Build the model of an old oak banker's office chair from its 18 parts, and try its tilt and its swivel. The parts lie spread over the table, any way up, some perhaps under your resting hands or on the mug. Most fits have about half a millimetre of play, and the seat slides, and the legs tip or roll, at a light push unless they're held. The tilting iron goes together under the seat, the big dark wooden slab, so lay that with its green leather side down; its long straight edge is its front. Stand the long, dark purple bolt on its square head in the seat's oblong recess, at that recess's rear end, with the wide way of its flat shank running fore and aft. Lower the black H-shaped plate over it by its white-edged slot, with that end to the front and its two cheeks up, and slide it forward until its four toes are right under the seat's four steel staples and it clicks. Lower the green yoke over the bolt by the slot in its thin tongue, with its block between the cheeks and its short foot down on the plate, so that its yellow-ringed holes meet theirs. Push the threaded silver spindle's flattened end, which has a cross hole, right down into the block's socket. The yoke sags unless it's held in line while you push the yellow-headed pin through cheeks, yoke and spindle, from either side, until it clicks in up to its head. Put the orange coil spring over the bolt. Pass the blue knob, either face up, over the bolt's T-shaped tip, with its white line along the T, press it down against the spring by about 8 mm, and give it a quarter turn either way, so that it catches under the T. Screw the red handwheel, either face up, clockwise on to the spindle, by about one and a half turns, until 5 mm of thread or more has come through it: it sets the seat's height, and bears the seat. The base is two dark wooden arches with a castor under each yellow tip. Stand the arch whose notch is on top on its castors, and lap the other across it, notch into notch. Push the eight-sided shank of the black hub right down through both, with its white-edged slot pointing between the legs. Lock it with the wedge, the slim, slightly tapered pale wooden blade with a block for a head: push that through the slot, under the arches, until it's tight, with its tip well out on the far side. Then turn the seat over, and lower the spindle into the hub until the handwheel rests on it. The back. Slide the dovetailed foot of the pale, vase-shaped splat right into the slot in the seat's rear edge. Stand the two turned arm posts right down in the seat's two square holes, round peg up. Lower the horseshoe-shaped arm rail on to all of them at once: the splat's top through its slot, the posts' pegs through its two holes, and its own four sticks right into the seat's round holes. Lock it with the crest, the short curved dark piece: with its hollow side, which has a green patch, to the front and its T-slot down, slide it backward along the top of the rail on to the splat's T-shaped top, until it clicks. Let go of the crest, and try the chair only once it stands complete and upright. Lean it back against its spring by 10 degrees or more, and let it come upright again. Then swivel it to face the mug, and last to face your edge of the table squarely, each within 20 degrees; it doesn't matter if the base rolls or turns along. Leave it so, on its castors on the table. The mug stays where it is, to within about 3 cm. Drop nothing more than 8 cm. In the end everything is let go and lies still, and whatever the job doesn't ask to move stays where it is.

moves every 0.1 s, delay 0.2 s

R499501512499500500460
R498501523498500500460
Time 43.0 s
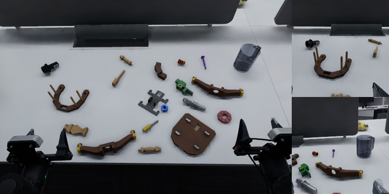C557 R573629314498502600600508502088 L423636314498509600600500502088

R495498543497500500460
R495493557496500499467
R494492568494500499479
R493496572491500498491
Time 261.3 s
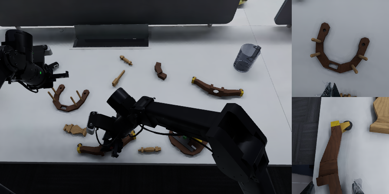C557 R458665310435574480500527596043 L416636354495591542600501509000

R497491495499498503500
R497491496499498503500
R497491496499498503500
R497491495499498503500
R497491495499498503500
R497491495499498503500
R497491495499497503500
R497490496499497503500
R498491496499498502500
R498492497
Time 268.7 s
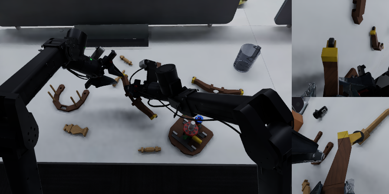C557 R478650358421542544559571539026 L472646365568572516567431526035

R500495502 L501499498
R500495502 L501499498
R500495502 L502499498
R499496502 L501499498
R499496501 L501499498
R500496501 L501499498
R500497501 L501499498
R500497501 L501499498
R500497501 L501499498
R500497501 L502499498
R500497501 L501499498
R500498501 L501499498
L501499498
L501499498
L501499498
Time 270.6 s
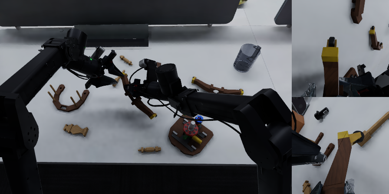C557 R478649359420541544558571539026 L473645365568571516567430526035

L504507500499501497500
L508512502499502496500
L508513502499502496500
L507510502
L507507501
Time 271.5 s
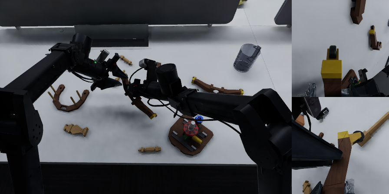C557 R478649359420541544558571539026 L476650366572568514564428525035

L506507500
L505506500
L503504500
L501503500
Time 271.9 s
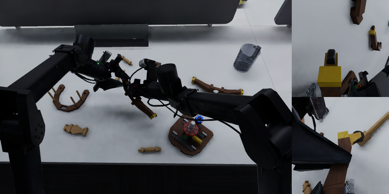C557 R478649359420541544558571539026 L478652367572568514564427525035

L500503500
L499503500
L499503500
L500502500
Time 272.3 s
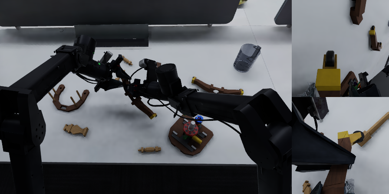C557 R478649359420541544558571539026 L479652367572568514564427525035

L500502500
L499502500
L499502500
L499502500
L499502500
L500502500
L500502500
L499502500500499501464
L499502500500499501464
L500501500500500501478
L499501501501500501483
L499501500500500501483
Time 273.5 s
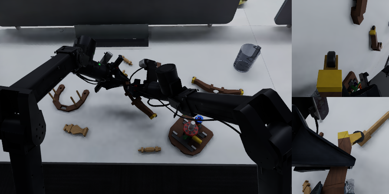C557 R478649359420541544559571539026 L479653367572568514564427525018

L499500500500500501483
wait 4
R500500500500500500518
R500500500500500500518
R500500500500500500515
hold
L501499501
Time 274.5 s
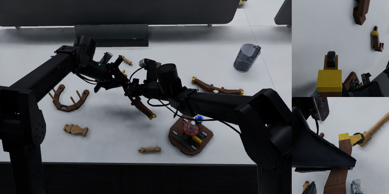C557 R478649359420541544558571540041 L478653366571569513565428526018

L501499501
L501499501
R508498496 L502498501
R515494492 L502498501
R520491488500500500525 L501498500
R521490486499499500525
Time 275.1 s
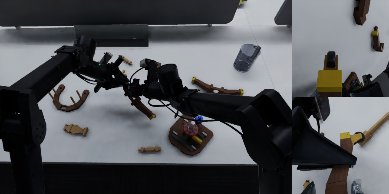C557 R480648358420541545558571540042 L478653367571569513565428526018

R530488486499498500514
R539487486
R555495492500506495500
R564503496501512491500
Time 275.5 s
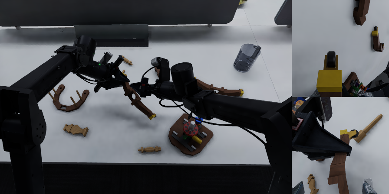C557 R490642355420540546558571540066 L478653367571569514565428526018

R567513502503522484500
R565518506504528480500
R562523508504532477500
R561524508504533476500
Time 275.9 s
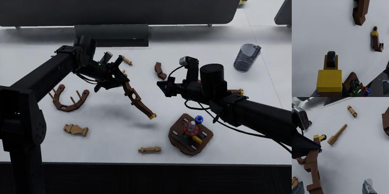C557 R514641355436546562573561530066 L479653367571569514565428526018

R563526509503533474500
R562525508502532473500
R561525508501530475500
R560528505499527476500
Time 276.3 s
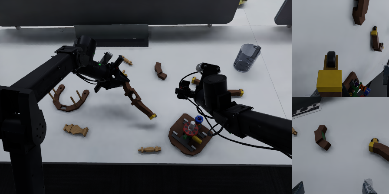C557 R536648359482554582594534498066 L479653367571569513564428526018

R552525503499520482500
R546521502499516486500
R531515501499510491500
R522511500499506494500
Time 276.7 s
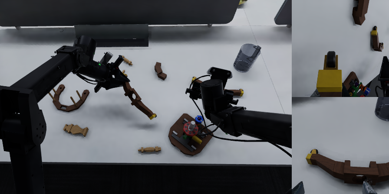C557 R556657362521553582595508470066 L479653367571569513564428526018

R512508499499503497500
R506506499
R502505498
R502505498
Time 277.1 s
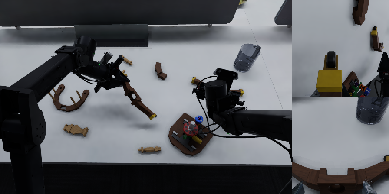C557 R563659363530551581593503464066 L479653367571569513564428526018

R502505498
R502506498
R501505498
R501505498
R502506498
R502506498
R502505498
R501505498
R501505498
R503511503
R505516508
R505515508
R504512508
R502510508
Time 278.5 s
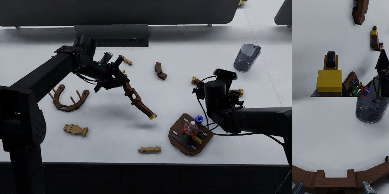C557 R564662364531551580593502463066 L479653367571569513564428526018

R503510507
R502508504
R502508504
R501509505
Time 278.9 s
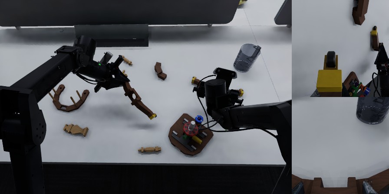C557 R565664367531551580593502463066 L479653367571569513564428526018

R502509505
R502509504
R501507502
R500506500
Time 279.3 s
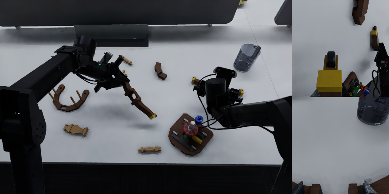C557 R566665369531551580593502463066 L479653367571569513564428526018

R500505499
R500505499
R500505499
R499505499
R499505499
R500505499
R500506499
R500506499
R500505499
R499505499
R499506499
R500508498
R500510498
R499509498
R500508497
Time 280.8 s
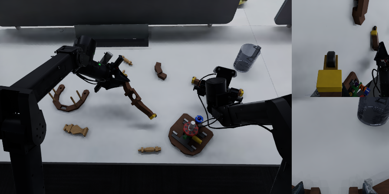C557 R566665370531551581593502463066 L479653367571569513564428526018

R500506498498500500460
R500506498498500500460
R500506498498500500460
R500507498498500500460
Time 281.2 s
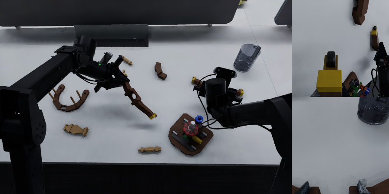C557 R566666370531551580593502463052 L479653367571569513564428526018

R499507498498500500460
R499506498499500500460
R500506498
R500506498
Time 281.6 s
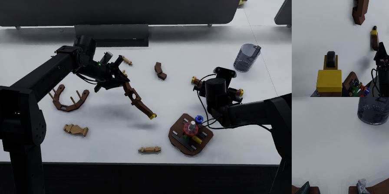C557 R566666370531551580593502463052 L479653367571569513564428526018

R500506498
R500506498
R500506498
R500506498
R500506498
R500506497
R500505497
R500505497
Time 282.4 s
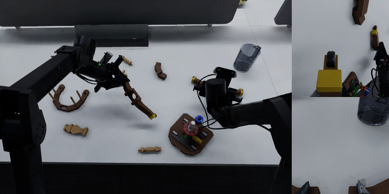C557 R566666370531550581593502463052 L479653367571569513564428526018

R500506497
R500506497
R500505497
R501496497
R500487497
R507476492
R513465490
